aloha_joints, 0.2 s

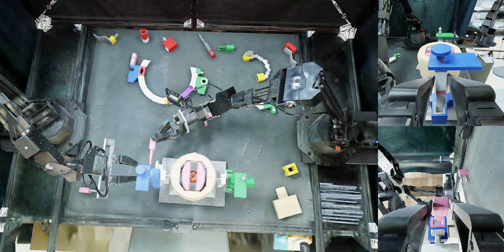R joints -10 35 20 136 63 -66, -51 108 114, -49 87 -2, -1 -3 -100, 22. L joints -50 -17 52 102 47 -124, -167 120 224, -3 -96 -26, -100 3 1, 16. Camera -254 -10 1008, 27 1 -96, 4 -100 0
[-0.867, -0.302, 0.904, 1.778, 0.813, -2.162, 0.27, -0.171, 0.619, 0.343, 2.377, 1.097, -1.145, 0.37]

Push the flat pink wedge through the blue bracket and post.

[-0.869, -0.302, 0.920, 1.781, 0.812, -2.169, 0.00, -0.168, 0.610, 0.345, 2.378, 1.104, -1.155, 0.00]
